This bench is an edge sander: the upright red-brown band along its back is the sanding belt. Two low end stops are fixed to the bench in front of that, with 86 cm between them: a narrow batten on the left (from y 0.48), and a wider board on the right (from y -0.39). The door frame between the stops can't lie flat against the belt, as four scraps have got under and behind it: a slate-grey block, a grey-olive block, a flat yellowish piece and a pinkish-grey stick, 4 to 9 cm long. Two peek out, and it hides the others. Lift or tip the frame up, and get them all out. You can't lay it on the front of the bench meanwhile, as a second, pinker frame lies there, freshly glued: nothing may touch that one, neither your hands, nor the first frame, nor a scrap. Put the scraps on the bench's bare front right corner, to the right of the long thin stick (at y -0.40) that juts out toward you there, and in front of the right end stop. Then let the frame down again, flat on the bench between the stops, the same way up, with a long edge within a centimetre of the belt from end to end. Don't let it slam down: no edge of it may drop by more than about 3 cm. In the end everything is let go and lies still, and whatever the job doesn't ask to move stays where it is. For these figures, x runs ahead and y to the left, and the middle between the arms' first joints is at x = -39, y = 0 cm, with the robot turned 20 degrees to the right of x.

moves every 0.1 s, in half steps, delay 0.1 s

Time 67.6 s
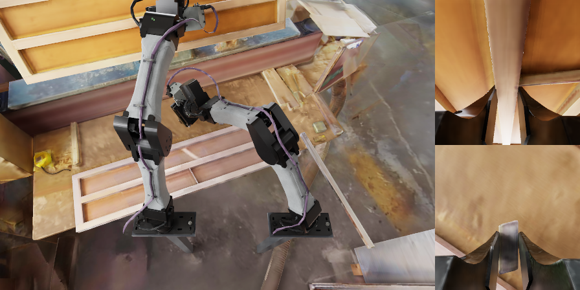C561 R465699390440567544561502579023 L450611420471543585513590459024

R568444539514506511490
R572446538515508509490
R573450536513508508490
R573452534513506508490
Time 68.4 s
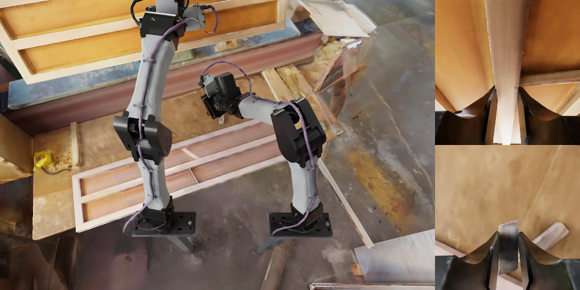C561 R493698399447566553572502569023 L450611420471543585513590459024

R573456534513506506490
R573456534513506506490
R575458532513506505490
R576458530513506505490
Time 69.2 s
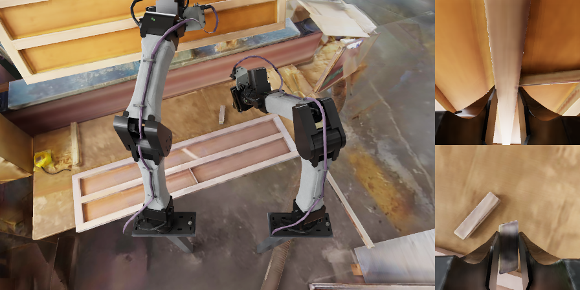C561 R519697407454565561581503558023 L450611420471543585513590459024

R576462530512504502490
R576462528512506502490
R576462528512506502490
R576462528512504502490
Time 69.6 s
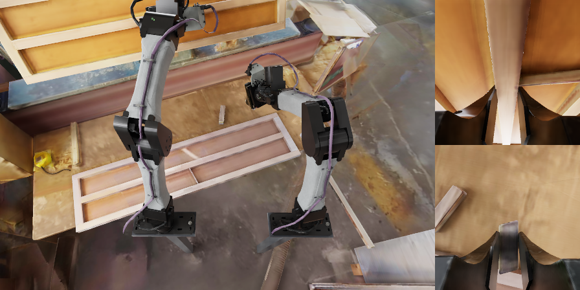C561 R533697412459564565585503552023 L450611420471543585513590459024

R578464529512504500490
R578464529510504500490
R578464527510504500490
R578466527510504500490
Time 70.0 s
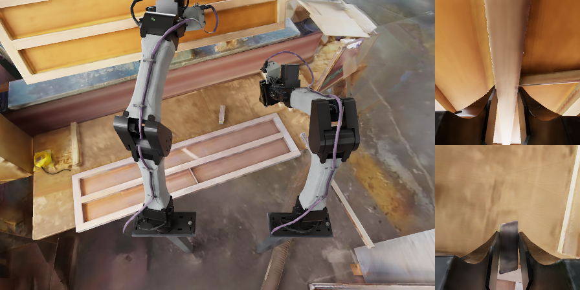C561 R547696415464563568589502545023 L450611420471543585513590459024

R577470524508504499490
R578474516506504499490
R580478509504504499490
R581484501502504500490
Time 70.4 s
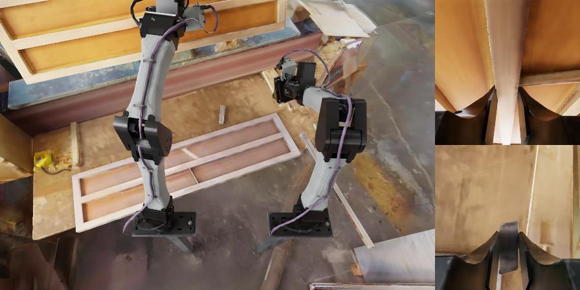C561 R563694418469561573592501538023 L450611420471543585513590459024

R581486493502502500490
R580486486502502500490
R577486482502500500490
R574488473502500500490
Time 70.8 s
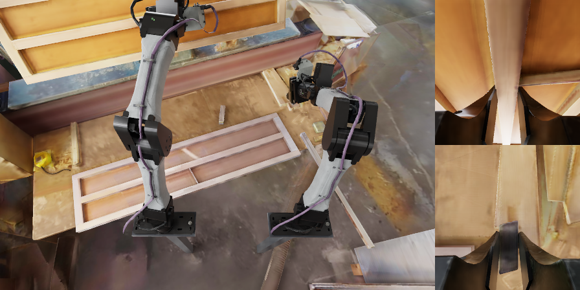C561 R577695417473561574594501533023 L450611420471543585513590459024

R573490467502500500490
R570490462500500500490
R566500459500500500490
R562508463502498498490
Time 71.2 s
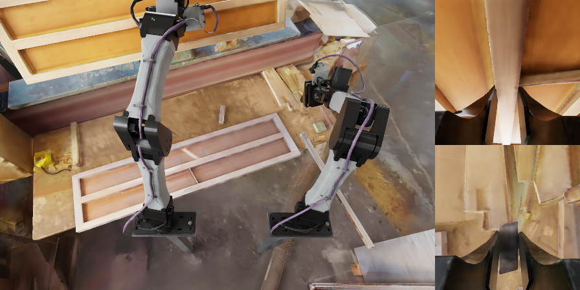C561 R591696413477561576596502528023 L450611420471543585513590459024

R551514465502498498490
R528522479504494499490
R509524496506492499490
R497528506508492499490
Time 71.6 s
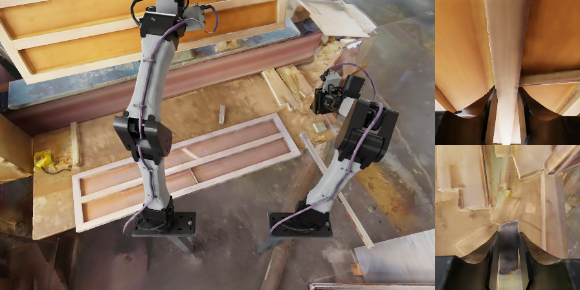C561 R600700407480563575597502524023 L450611420471543585513590459024

R497534508506492499490
R495540505504492499490
R495536505504492501490
R495524505504492501490
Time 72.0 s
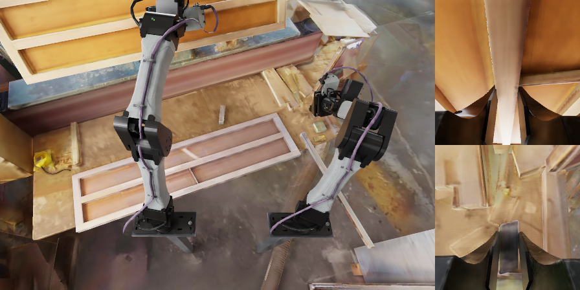C561 R600705407480562576597502525023 L450611420471543585513590459024

R495520505504494501490
R495522503504494501490
R493528503502494500490
R494534501500494500490
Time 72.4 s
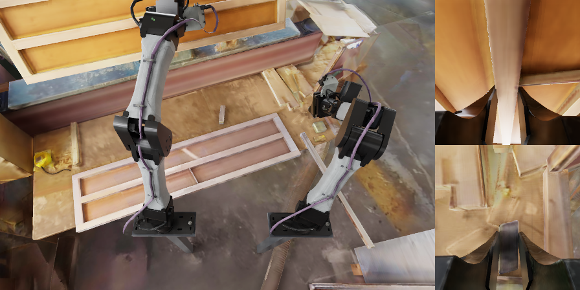C561 R600706408479561577597501525023 L450611420471543585513590459024

R494528501500494500490
R496522501502494500490
R496516501502494500490
R496514501502494500490
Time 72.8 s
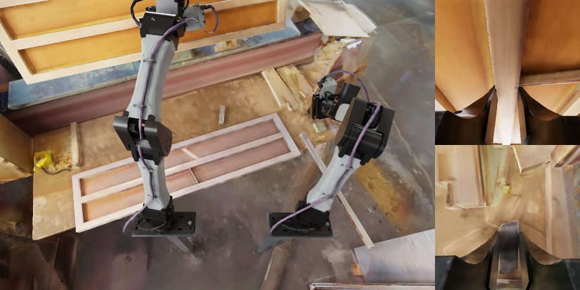C561 R600708408479561577597501525023 L450611420471543585513590459024

R494514501500494500490
R494516499500494500490
R494514499
R496508499
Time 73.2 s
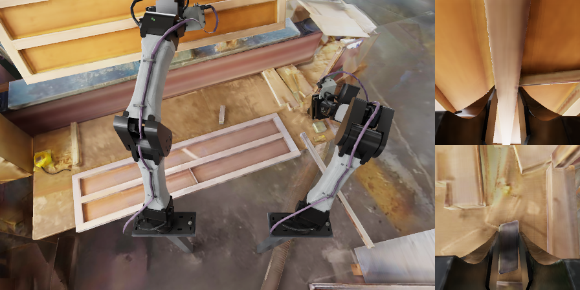C561 R600709408478561576596501527023 L450611420471543585513590459024

hold
hold
hold
hold
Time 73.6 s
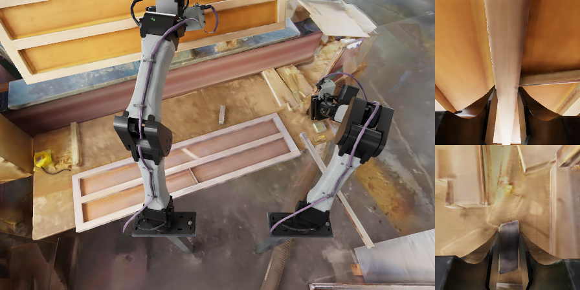C561 R599710408477561576596501528023 L450611420471543585513590459024

hold
R500500500500500500514
R500500500500500500513
R500500500500500500512
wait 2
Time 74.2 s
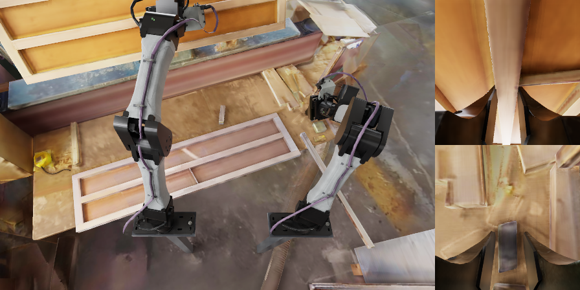C561 R599710408477560576596501528035 L450611420471543585513590459024

hold
R500486498
R500474498
R494438499
R490402500498502502500
R464392508496504499500
R444390518498508498500
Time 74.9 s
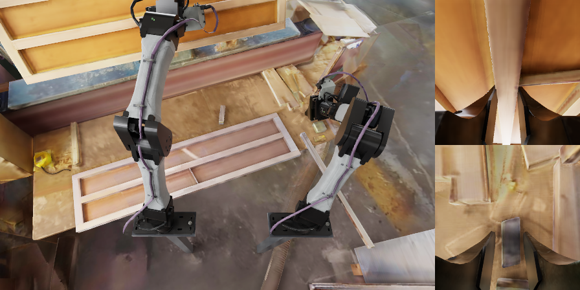C561 R599705407477562575596502528035 L450611420471543585513590459024

R428416517494510497500
R419450511488516500500
R427466511486522499500
R435464512488524498500
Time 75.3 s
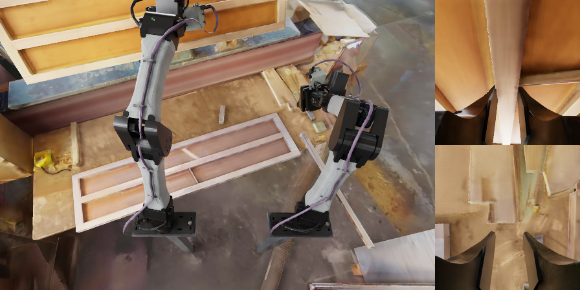C561 R584700410477565572596502529035 L450611420471543585513590459024

R434456514491524496500
R434452514492526497500
R435454512492526497500
R434456506492528497507
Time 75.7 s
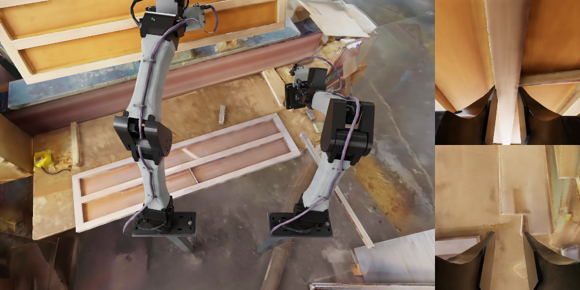C561 R571700412480569569597503525035 L450611420471543585513590459024

R432458504491528496507
R435460500491530496505
R434462496489530496508
R435470490487532495508
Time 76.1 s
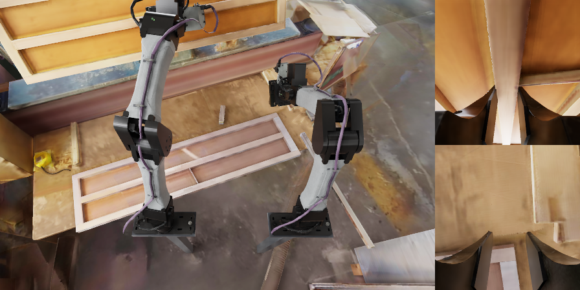C561 R555697412485573567598503519044 L450611420471543585513590459024

R438478484485530495505
R437486480483532495509
R437496476481532494509
R440502475479532494506
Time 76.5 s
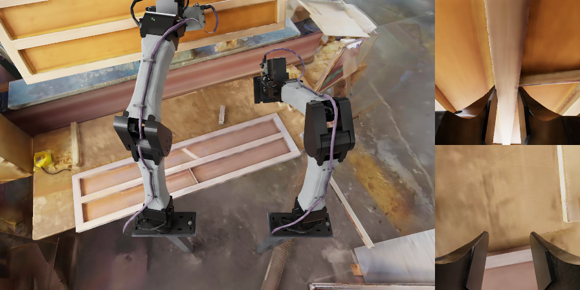C561 R543694412489575565599503513054 L450611420471543585513590459024

R438502472479530494509
R438500472479532492508
R440498473481530492505
R440504471481530490506
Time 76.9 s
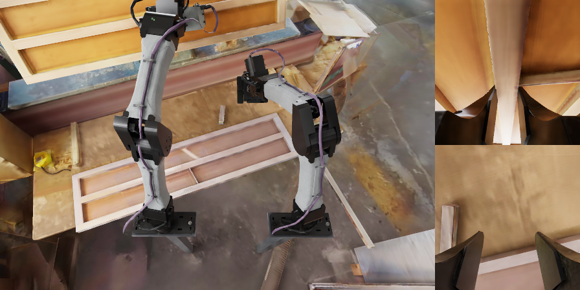C561 R527695409494581559600504504065 L450611420471543585513590459024

R441512467481528490506
R447516468484528489500
R457522470488524490500
R470522474490520490500
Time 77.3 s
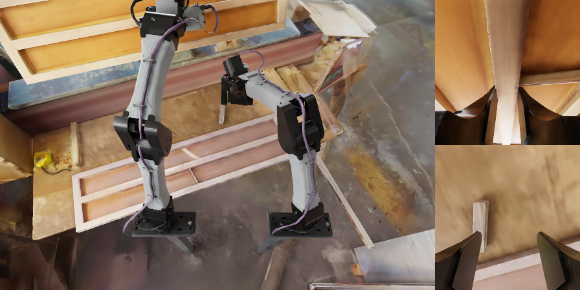C561 R513698406498584554600504498070 L450611420471543585513590459024

R483518481494518491500
R488512488496516489500
R492506490498514489500
R492502490500512490500
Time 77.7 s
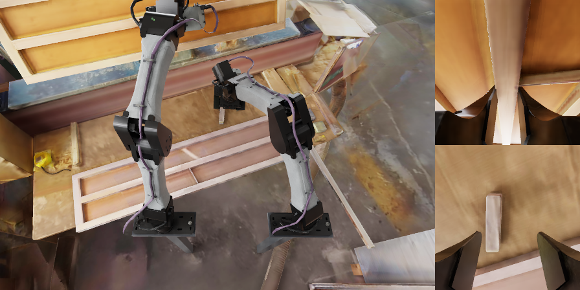C561 R508702404500586551600503495070 L450611420471543585513590459024

R501498492500512490500
R503498492500512490500
R503500494500512490500
R501502494500510490500
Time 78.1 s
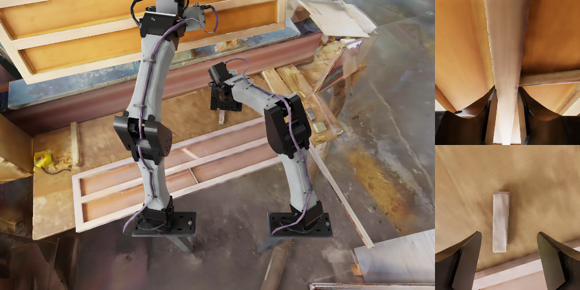C561 R507703404501586551600503494070 L450611420471543585513590459024

R498504491500508490500
R499500492499508492500
R505496495499510492500
R509494498499510492500
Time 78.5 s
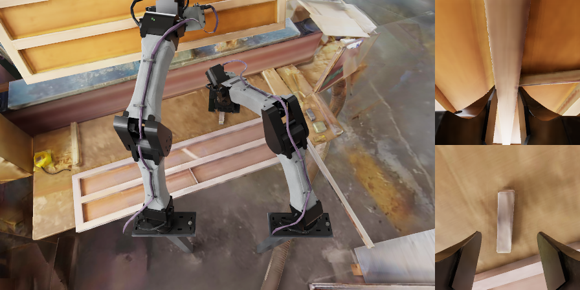C561 R505704403501586551600503494070 L450611420471543585513590459024

R511492498500510490500
R511494496500508490500
R513494494500508490500
R511496494499508492500
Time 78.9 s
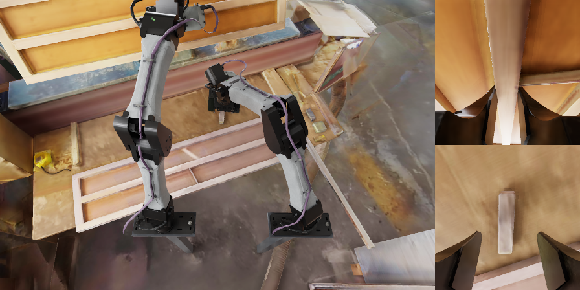C561 R505704403503586551600502492070 L450611420471543585513590459024

R509498496499506494500
R506498499
R504500499
hold
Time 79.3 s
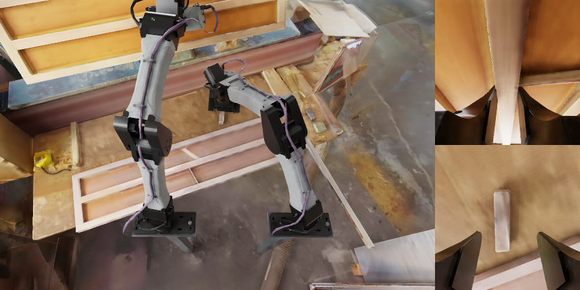C561 R506703403506586551599499490070 L450611420471543585513590459024

hold
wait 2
R493504507
R487506514
R485516516
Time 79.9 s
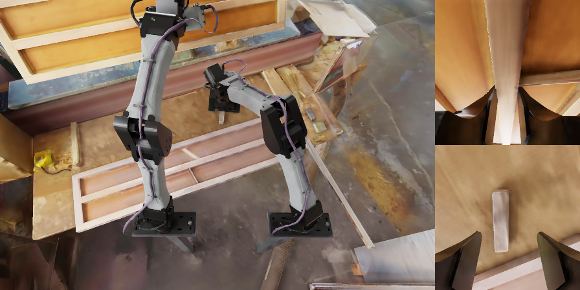C561 R506704403507586551599499489070 L450611420471543585513590459024

R488520510
R491522504
R493518507
R492512509
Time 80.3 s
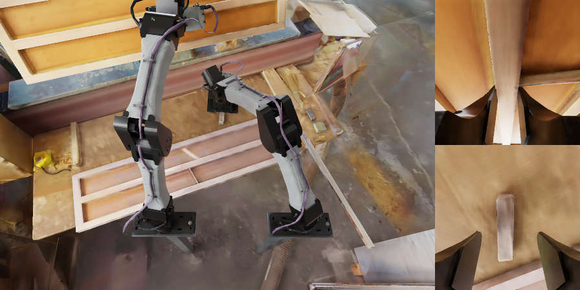C561 R505708404508587549599497490070 L450611420471543585513590459024

R492510511
R490510512506500503500
R490514512506500503500
R490512512505500505500
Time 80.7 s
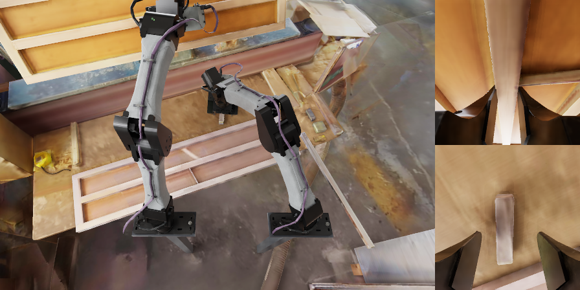C561 R505710404508587548599496490070 L450611420471543585513590459024

R492506513507500505500
R492502513507500505500
R494500511505500505500
R495502507506500503500
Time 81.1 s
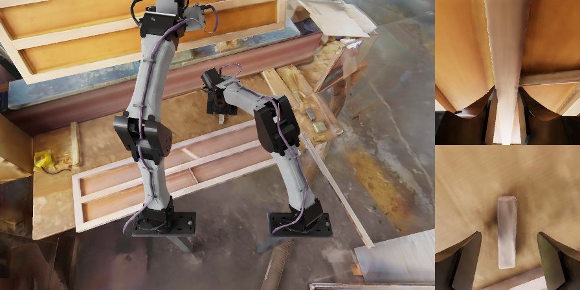C561 R504711405508587549599497490070 L450611420471543585513590459024

R495502507
R497502506
hold
hold
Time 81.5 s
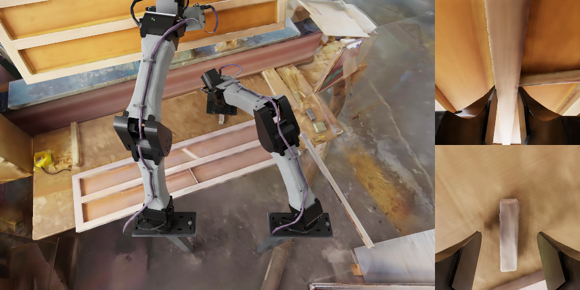C561 R504711405507586550599498490070 L450611420471543585513590459024

hold
hold
R500496500
R500496500
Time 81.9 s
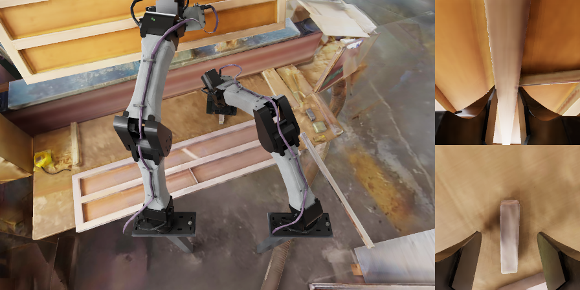C561 R504711406507586551599498490070 L450611420471543585513590459024

R500496500
R500496500
hold
R500496500
hold
R500496500
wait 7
R500496500500500500460
R500496500500500500460
R500496500500500500460
R500498500500500500469
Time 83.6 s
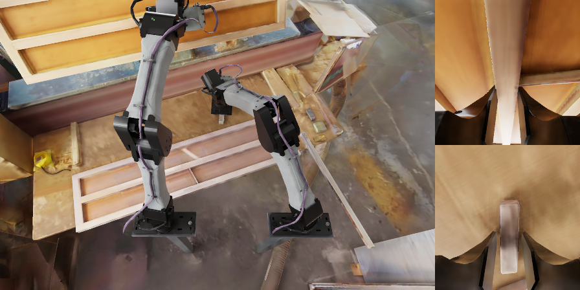C561 R504711406507586551599498490025 L450611420471543585513590459024

R500496500500500500476
R500496500500500500480
R500498500500500500480
R500498500500500500480
R500484498
R503472496
R511436494
R518398493500498502490
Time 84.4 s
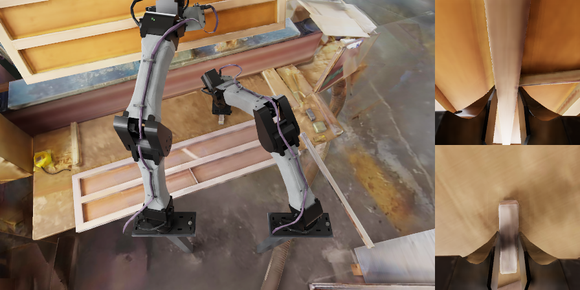C561 R504711405508586550599497490021 L450611420471543585513590459024

R540388503504494503490
R560392515505490505490
R572420515502488502490
R589464516496486499490
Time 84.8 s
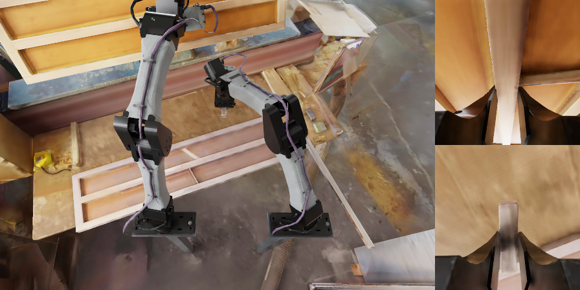C561 R508696406505584553600499491021 L450611420471543585513590459024

R594498511492482499490
R586514508490478498490
R580506519495476503490
R575490532503476507490
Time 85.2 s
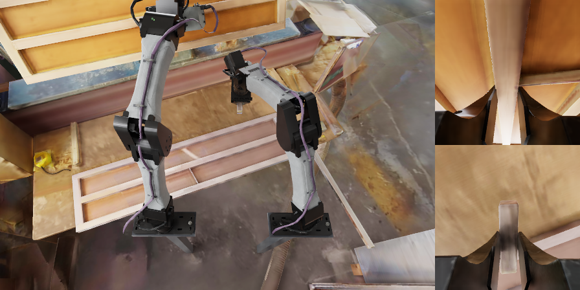C561 R525696408506587548600496496021 L450611420471543585513590459024

R571482535507476507490
R572480538509474508490
R572484538509474508490
R571486535507474507490
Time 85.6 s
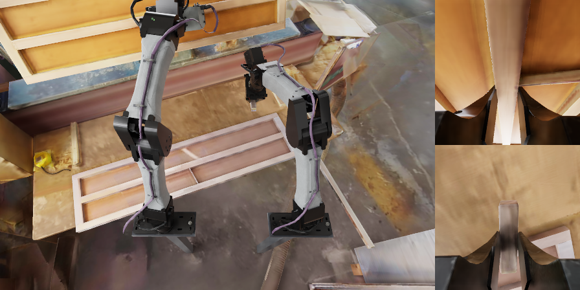C561 R539696412502588548600497503021 L450611420471543585513590459024

R573488534507474507490
R573488532507474507490
R571488531509474508490
R573488524509474506490
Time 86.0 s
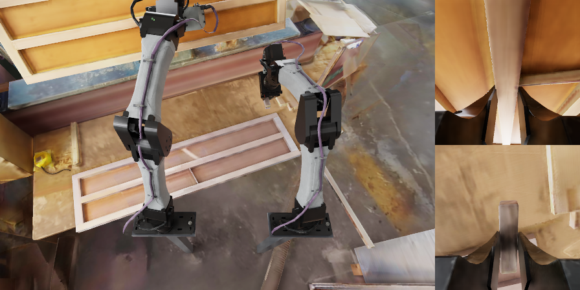C561 R553696414498588547600497509021 L450611420471543585513590459024

R574488516509474506490
R572490509509474506490
R571490493509476508490
R569490476509476508490
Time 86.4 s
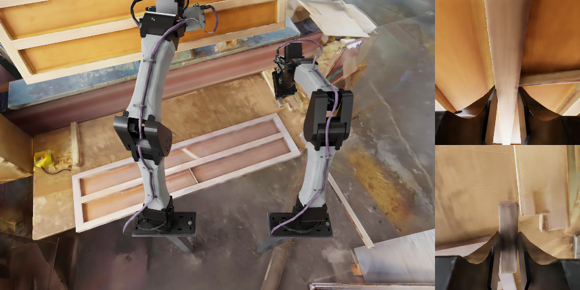C561 R565696415495589546599498515021 L450611420471543585513590459024

R564486471511478506490
R563480469515480507490
R559480468515480507490
R555484465515480507490
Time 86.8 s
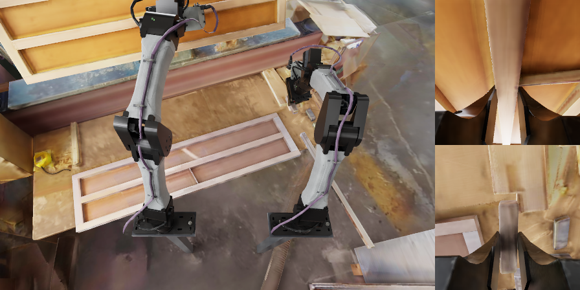C561 R578697406491589544598499521021 L450611420471543585513590459024

R553502467513482506490
R549518466513482505490
R542526473513482505490
R524532490513484505490
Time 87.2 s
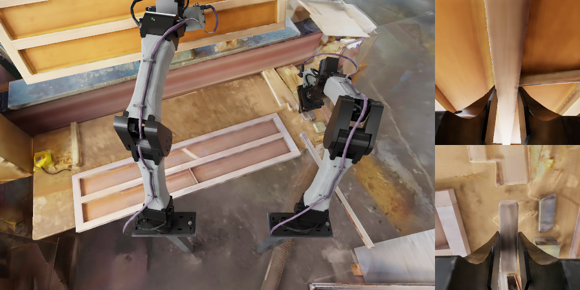C561 R586700398489589544597500524021 L450611420471543585513590459024

R510528510515486505490
R498524520517488505490
R496526520515490505490
R495530517511492506490
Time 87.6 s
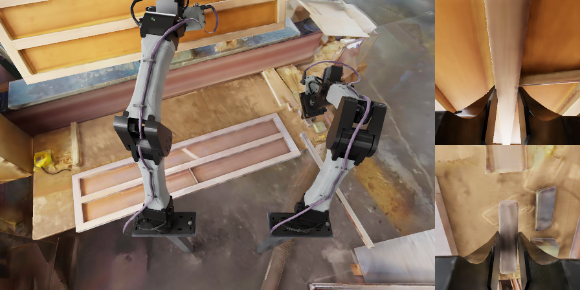C561 R589705396488588545596499527021 L450611420471543585513590459024

R495528515509492506490
R497524514509494508490
R496532509505494507490
R493538505504494509490
